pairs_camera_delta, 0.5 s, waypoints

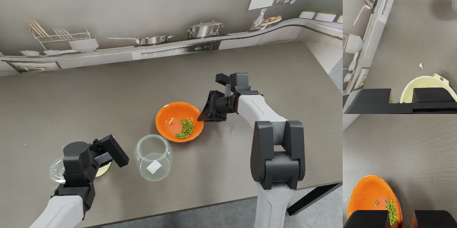R 107 21 935, -61 7 79, 78 24 58, 4. L -262 104 804, 1 -45 89, 47 79 40, 4. Camera 824, 0 -58 -82

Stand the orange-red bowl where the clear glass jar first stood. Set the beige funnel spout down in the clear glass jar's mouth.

R: position x=-2 y=-26 z=-20 rotation rx=+3.3 ry=+0.0 rz=+0.0 grip=-4 | L: position x=+1 y=-41 z=-40 rotation rx=+5.0 ry=+0.0 rz=+0.0 grip=-4
